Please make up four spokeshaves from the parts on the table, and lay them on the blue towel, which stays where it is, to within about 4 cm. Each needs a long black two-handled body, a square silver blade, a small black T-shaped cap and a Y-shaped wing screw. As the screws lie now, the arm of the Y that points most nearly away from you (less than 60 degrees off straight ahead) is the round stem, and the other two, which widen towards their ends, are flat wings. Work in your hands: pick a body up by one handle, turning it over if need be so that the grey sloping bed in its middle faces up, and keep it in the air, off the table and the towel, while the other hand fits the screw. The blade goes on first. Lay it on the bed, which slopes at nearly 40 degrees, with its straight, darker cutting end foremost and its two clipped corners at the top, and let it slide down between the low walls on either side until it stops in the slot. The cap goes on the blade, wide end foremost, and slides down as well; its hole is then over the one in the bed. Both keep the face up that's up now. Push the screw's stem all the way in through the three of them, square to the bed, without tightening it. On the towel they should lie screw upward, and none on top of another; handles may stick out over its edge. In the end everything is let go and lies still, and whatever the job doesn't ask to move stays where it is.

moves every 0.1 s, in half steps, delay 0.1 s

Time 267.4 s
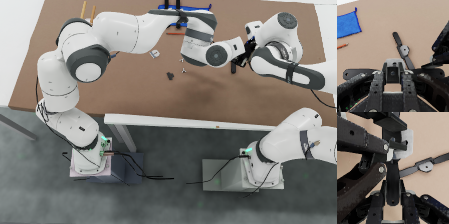C568 R585747412481596518543491590024e649649298 L571741422529575560590501456023e443656360

L504494495505498497490
L504496495
L501496497
hold
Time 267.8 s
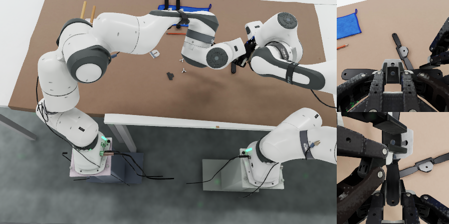C568 R585747412481596518543491590024e649649298 L572740421529574561590501456023e443656359

hold
L496498502
hold
hold
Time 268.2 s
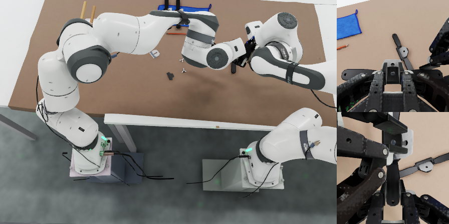C568 R585747412481596518543491590024e649649298 L572740421529573562590501457023e443656359

hold
L500500500
L500502504
L501504506
L504508507
L505510509499502498490
L508512507
L509512504
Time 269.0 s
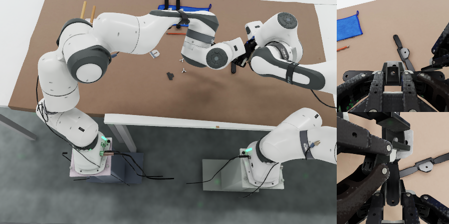C568 R585746412481596518543491590024e649649298 L572740422529573562590501457023e443656359

L510512502
L511510499
L511510499
L511508499
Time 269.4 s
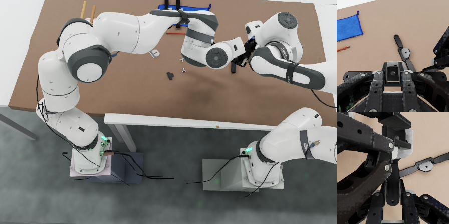C568 R585746412481596518543491590024e649649298 L572741423529573562590501457023e443656360

L509506500
L505502502
hold
hold
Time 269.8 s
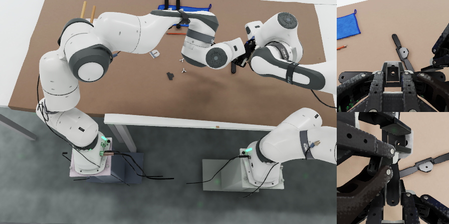C568 R585746412481596518543491590024e649649298 L573742423530573561590500456023e444657361

hold
hold
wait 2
L497500499500500500514
L497500499500500500511
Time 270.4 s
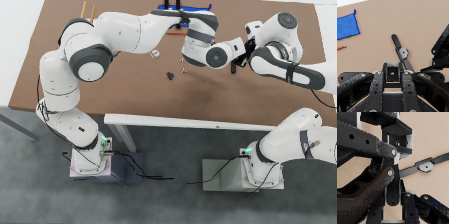C568 R585746412481596518543491590024e649649298 L573741423530573561590500456023e444657361

L497500499500500500511
L497500499500500500505
hold
hold
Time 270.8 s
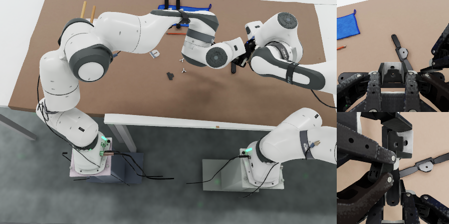C568 R585746412481596518543491590024e649649298 L573741423530573561590500456034e444657361

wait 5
L487486491
L477470481
L439450477493504499482
L403434473486508498482
L377438489481512498483
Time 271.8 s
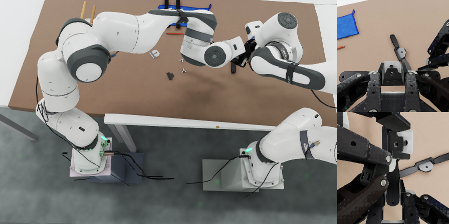C568 R585746412481596518543491590024e649649298 L572738421533574558589497454026e441655358

L366448506481512498500
L367466512481512498500
L401482504487508500500
L412496507487510500500
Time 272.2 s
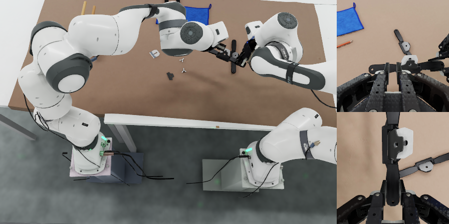C568 R585746412481596518543491590024e649649298 L554730424539580546585488448016e430647346

L415504510481514498500
L413506520478516496500
L411518528477518494500
L418530524476518492500
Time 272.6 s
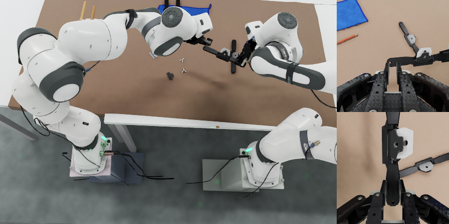C568 R585746412481596518543491590024e649649298 L542732429543584534581481444016e426645340

L429540514474520493500
L441554503472520494500
L451562496470522493500
L460570496467524492500
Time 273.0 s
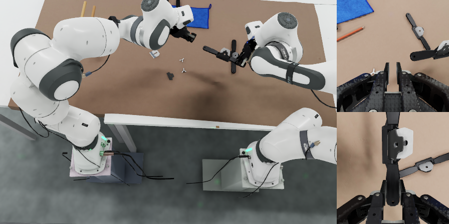C568 R585746412481596518543491590024e649649298 L531738434547585522576473441016e425645340

L470578498466524490500
L477584503467524488500
L484582508469524487500
L499558507476518488500
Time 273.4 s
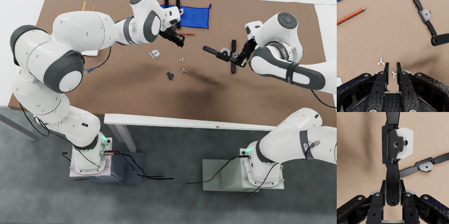C568 R585746412481596518543491590024e649649298 L520750435550587505570463439016e424646346

L505550509478516487500
L510540506479516486500
L511536503479514486500
L509532504482512487500
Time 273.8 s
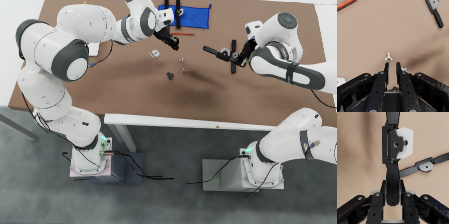C568 R585746412481596518543491590024e649649298 L516759437551586494566457438016e425648354

L513526504485512488500
L521516501486510487500
L521510498489508488500
L521508498489508488500
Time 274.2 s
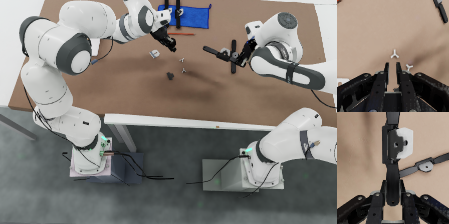C568 R585746412481596518543491590024e649649298 L513765439551585488564453439016e426650359

L521508496489508488500
L519508497489508488500
L520508499489508488500
L522506500491508487500
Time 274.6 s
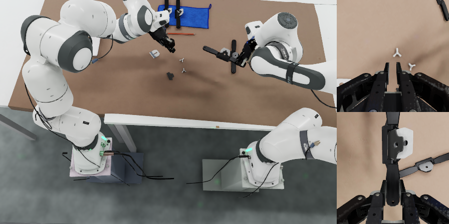C568 R585746412481596518543491590024e649649298 L512767439551585485563451439016e426651361

L524502499492506488500
L528498497494506488500
L529494494494504488500
L528492493494504488500
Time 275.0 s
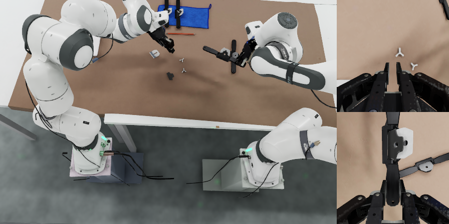C568 R585746412481596518543491590024e649649298 L511768440551584484562450439016e426652363

L528492493494504488500
L528492493495506489500
L522496495495504491500
L517498498497502495500
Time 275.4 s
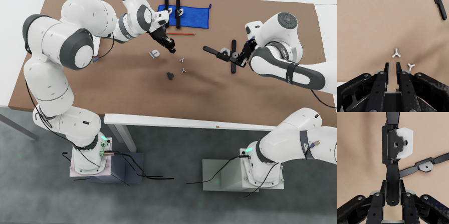C568 R585746412481596518543491590024e649649298 L513767439554582481559447439016e426652364

L511500499
L506500499
hold
hold
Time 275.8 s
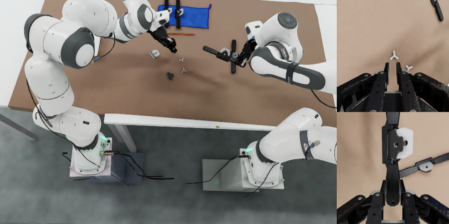C568 R585746412481596518543491590024e649649298 L515768440555581480558446439016e426653365

hold
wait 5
R502498504494494501490 L506500495505500515500
R501498506487490502490 L514500488510500529500
R502496508481486503490 L518500486516500544500
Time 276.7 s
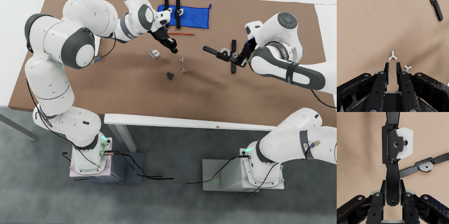C568 R586747412481597517542492590024e650649299 L516768438552583480559448438016e428653364

R500494513476484506490 L520496487521498550500
R498496519475482504490 L516494492522498552500
R498500523472482503490 L509494495525498553500
R498504526473482500490 L504500500525498553500
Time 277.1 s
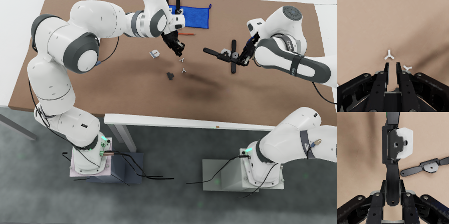C568 R586745411477597508536501593024e651649302 L521768435532594486568467434016e431653363

R498506528472482498490 L502506499522498552500
R498506528472482498490 L501522502518498545500
R498504528472482498490 L504538507516498539500
R498504528472484498490 L499552516510498529500
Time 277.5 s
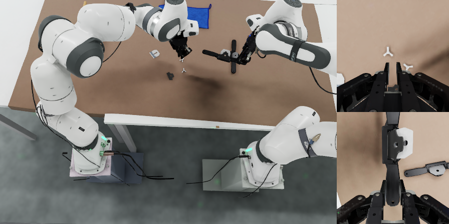C568 R586745412475597495529512595024e649647309 L523768431510599496573490432016e435654361

R500504527475486499490 L495554521507498519500
R499504525479486499490 L492548524505498511500
R499504525479486499490 L488538524506496508500
R498504523478484500490 L490528525507496505500
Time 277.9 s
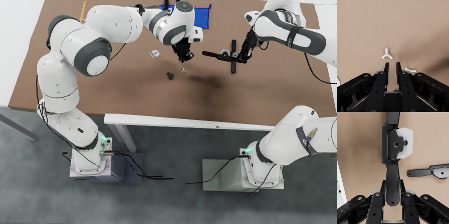C568 R587745413475595484523522595024e644645316 L523775431502600497573496432016e439656364

R500504522481488498490 L494518523507498505500
R500504527481488498490 L495518521509498504500
R499504525479486499490 L495520521509498504500
R500502522482488500490 L495520521509498504500
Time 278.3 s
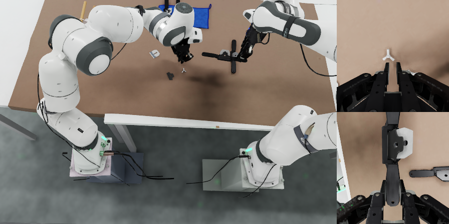C568 R587744414475593475518530594024e639644322 L523777431502600496573496432016e440657365

R502502526479486499490 L494518519507498505500
R500502527478484500490 L494514519507498505500
R499504525481488498490 L494510519509498504500
R500506527487492497490 L495508521509498504500
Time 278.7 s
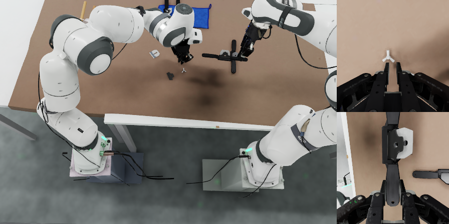C568 R587744414475590466512538592024e634643327 L523779431502600496573496432016e441658366

R498508523494494496490 L495506521509498504500
R497504517495496498490 L497506515506500504500
R497502513496496500490 L498506510
R498500510496496500490 L501504506
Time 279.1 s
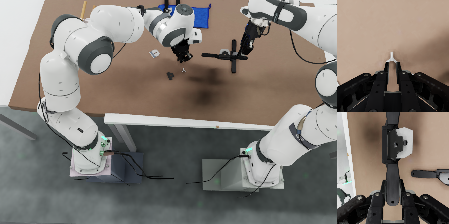C568 R587744416477590463511540591024e629643331 L522780433500600499574499433016e441658366

R499502512
R500504509
R499506507
R499504503
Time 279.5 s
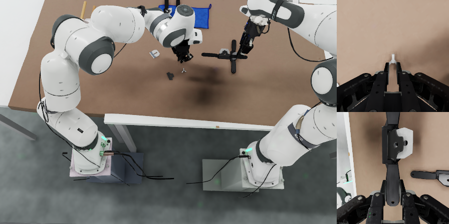C568 R587744417477589461510542590024e627643333 L523780434500600500574500432016e441658366

hold
hold
R501496497
R500496496
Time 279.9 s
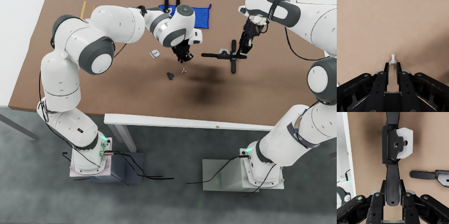C568 R587745418478589461510542590024e625643334 L523780434500600500574500432016e441658366

R500496496
R500496496
R500496496
R500496496
R500496496
R500496496
R500498496
R500500496
R500502496
R500504496
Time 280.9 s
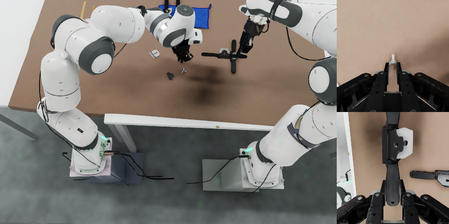C568 R587744418477589461509542590024e626643333 L523780434500600500574500432016e441658366

R500504496
R501504497
R501504497
hold
hold
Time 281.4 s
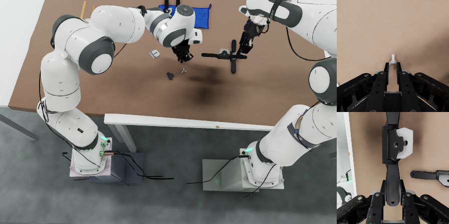C568 R587744417477589461509542590024e626643333 L523780434500600500574500432016e441658366

L499500498
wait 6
L499502498
hold
hold
